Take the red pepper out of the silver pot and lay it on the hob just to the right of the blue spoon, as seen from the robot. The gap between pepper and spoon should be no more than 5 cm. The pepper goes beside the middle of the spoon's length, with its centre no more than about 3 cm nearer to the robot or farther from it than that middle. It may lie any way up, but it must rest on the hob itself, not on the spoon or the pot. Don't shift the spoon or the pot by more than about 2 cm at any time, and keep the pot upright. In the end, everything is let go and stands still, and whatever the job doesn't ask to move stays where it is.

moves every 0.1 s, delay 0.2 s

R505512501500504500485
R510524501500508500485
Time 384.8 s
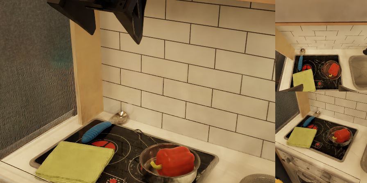C524 R491536377539568562584500446074

R517547498498514501495
R519571491493518504505
R522582489492522505500
R526587488491524505500
R526586486491525505500
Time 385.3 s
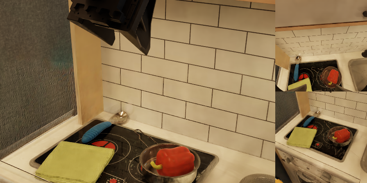C524 R496544381548561563578502438059

R524582485491524505500
R519571485492521505500
R516564485492519504500
R511553485492515504500
R508545485492513504500
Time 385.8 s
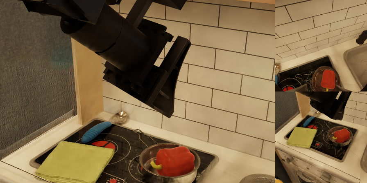C524 R507569383562564547559503419058

R503535484493509503500
R501528484494506502500
R499523484494504502500
R497524483493503503500
R496525483493503503500
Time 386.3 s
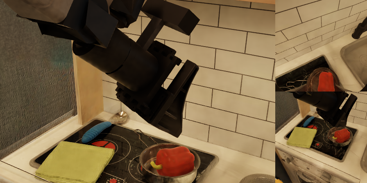C524 R510574383565564541551503414058

R496525484493502503500
R497521486494502503500
R499512492496501502500
R500504496
R500502498
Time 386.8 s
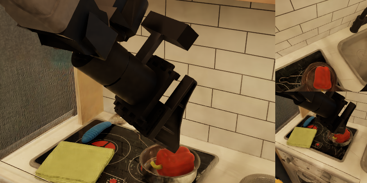C524 R509580380564568536549499413058

R499502499
hold
hold
hold
hold
hold
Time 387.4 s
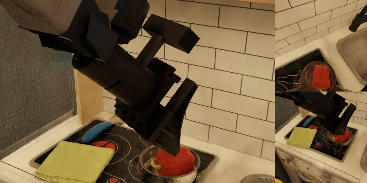C524 R509580379564568535549499413058

R504510503500501500500
R509519506500502500500
R512524507
R512524505
R510518505
R508515505
R505511504
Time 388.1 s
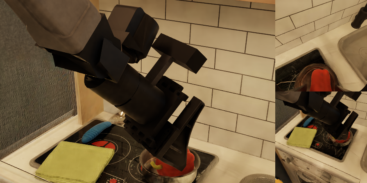C524 R512589381564569533547498412058

R504507504
R502502504
R501501503
R501502502
R500502503
